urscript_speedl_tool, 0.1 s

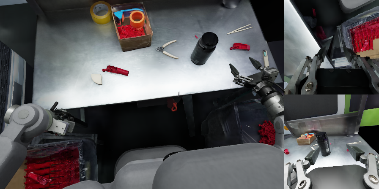R 395 677 351, -32 25 91, 94 1 33, 88. L -343 819 127, -7 99 14, -30 11 -95, 56. Camera 849, 0 95 30, 100 0 0

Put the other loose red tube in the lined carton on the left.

speedl(in_tool([0.000, 0.000, 0.000, 0.00, 0.00, 0.00]), a=5) # right
rq_move(0) # right
speedl(in_tool([0.067, -0.146, -0.041, 0.13, 0.12, 0.02]), a=5) # left
rq_move(94) # left
